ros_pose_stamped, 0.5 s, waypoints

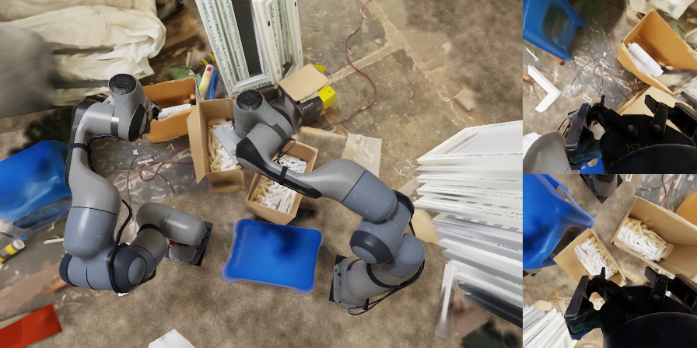R 324 173 410, -2 4 -100, 65 76 2, 88. L 315 564 410, 4 19 -98, 94 -35 -3, 87. Camera -52 33 1444, 27 7 -96, 24 -97 0
right_pose: {position: {x: 0.3242, y: 0.1730, z: 0.4105}, orientation: {x: -0.345, y: -0.938, z: -0.017, w: 0.019}}
right_gripper: {position: 0.0878}
left_pose: {position: {x: 0.3154, y: 0.5636, z: 0.4098}, orientation: {x: -0.819, y: -0.565, z: -0.071, w: 0.065}}
left_gripper: {position: 0.0874}

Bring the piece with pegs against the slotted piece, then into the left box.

right_pose: {position: {x: 0.3224, y: 0.1667, z: 0.4097}, orientation: {x: -0.341, y: -0.940, z: -0.017, w: 0.020}}
right_gripper: {position: 0.0880}
left_gripper: {position: 0.0877}
